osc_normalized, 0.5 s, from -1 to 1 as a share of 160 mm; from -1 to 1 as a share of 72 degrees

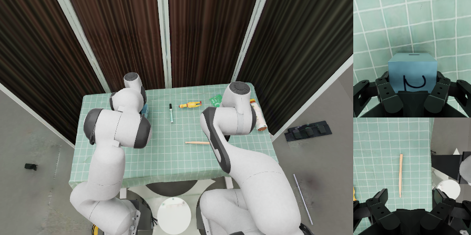R 326 -251 293, -1 1 -100, -100 1 2, 85. L 601 183 49, 1 0 -100, 99 -14 0, 66. Camera -89 -41 1178, 49 0 -87, -2 -100 -1

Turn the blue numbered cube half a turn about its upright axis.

[0.000, 0.000, 0.000, 0.000, 0.000, 0.000, -1.00, -0.001, 0.002, -0.026, 0.001, -0.004, 0.016, 0.39]
